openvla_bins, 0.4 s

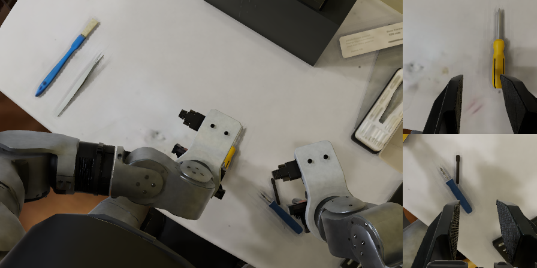R 150 95 745, -7 -4 100, 97 -26 5, 32. L 11 37 794, 16 -17 97, 89 46 -7, 34. Camera 845, 0 -18 -98

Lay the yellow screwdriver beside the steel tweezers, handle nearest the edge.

133 129 127 128 126 121 104 135 133 132 130 128 126 105
